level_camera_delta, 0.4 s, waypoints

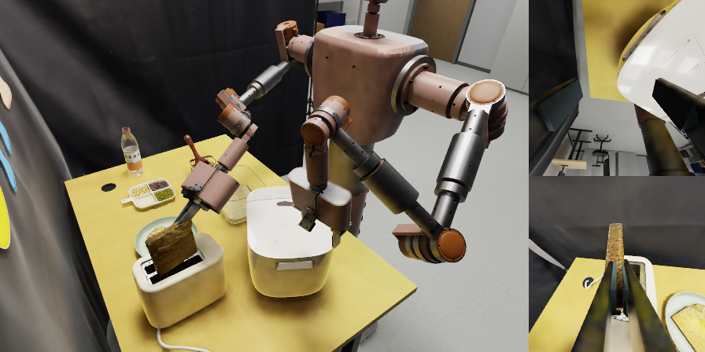R -204 563 616, -57 52 -63, -70 10 71, 4. L 134 562 586, 15 98 15, -69 0 73, 78. Camera 847, 0 56 83, 100 0 0

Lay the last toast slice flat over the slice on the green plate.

R428510631488505452499 L499500502499500501500
